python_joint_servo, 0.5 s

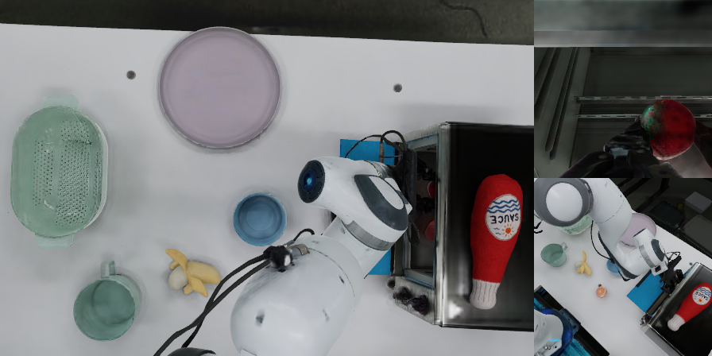R joints 15 48 -38 -116 -61 154 139, 526 -374 63, -3 -79 -62, -100 4 0, 37. Camera 497 30 1063, 5 -4 -100, 2 -100 4
arm.servo_j([0.269, 0.839, -0.662, -2.029, -1.058, 2.688, 2.419])
arm.gripper.move(0.037)

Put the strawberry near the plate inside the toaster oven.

arm.servo_j([0.256, 0.864, -0.656, -2.009, -1.060, 2.698, 2.428])
arm.gripper.move(0.059)
